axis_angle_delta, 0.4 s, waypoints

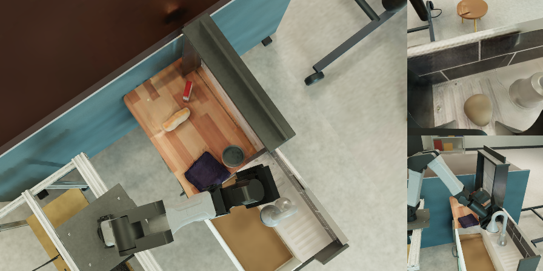R 427 -137 28, 70 -19 -69, -27 -96 -1, 58. Camera 292 -45 1339, 7 9 -99, 82 -57 0

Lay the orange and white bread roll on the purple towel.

position: -6.5 2.6 4.5; rotation: -0.10 -0.08 0.99 5.3; gripper: 5.8
